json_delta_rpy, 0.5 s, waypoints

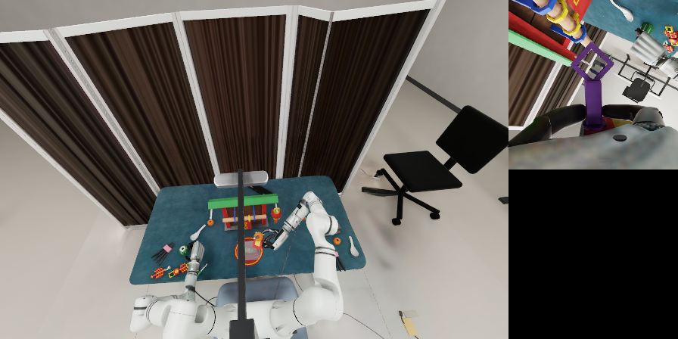R 325 -49 324, 47 86 -21, -81 33 -49, 15, tips 2 106 105, -9 120 135, -14 82 80, -29 82 69, -48 84 66. L 383 373 69, 29 66 -70, 92 -40 0, 61, tips -2 85 123, 13 137 140, 14 82 76, 29 81 63, 47 85 58. Camera -106 -20 1255, 69 -2 -73, -7 -100 -4

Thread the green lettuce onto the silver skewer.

{"right": {"position": {"x": -0.1, "y": -0.1, "z": -0.1}, "grip": 0.00, "thumb": {"thumb_x": 0.0, "thumb_y": 0.0, "thumb_z": 0.1}, "index": {"index_x": 0.0, "index_y": -0.1, "index_z": 0.0}}, "left": {"position": {"x": 2.8, "y": 4.8, "z": -4.8}, "rotation": {"roll": -0.7, "pitch": 0.7, "yaw": 2.2}, "grip": 0.69, "thumb": {"thumb_x": 0.0, "thumb_y": 0.4, "thumb_z": -0.3}, "index": {"index_x": 0.1, "index_y": -0.5, "index_z": 0.0}, "middle": {"middle_x": 0.0, "middle_y": 0.0, "middle_z": -0.1}}}
